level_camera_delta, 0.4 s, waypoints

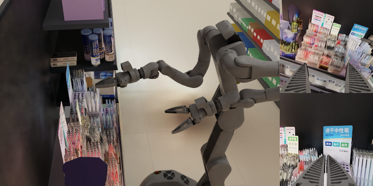R -231 1007 1547, -92 6 -40, -40 0 92, 5. L 154 1083 1324, -94 32 -12, -21 -28 94, 119. Camera 1385, 0 56 83, 100 0 0

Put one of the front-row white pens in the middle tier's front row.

R524457496506500495496
